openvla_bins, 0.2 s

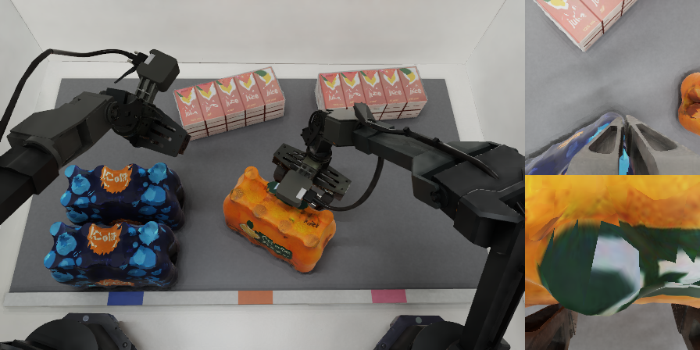R 75 48 822, -20 66 72, -84 -49 22, 67. L -171 -72 711, 18 3 98, 87 45 -17, 0. Camera 852, 1 -42 -91

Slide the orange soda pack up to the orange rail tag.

116 133 125 128 118 107 255 123 116 149 121 133 151 0
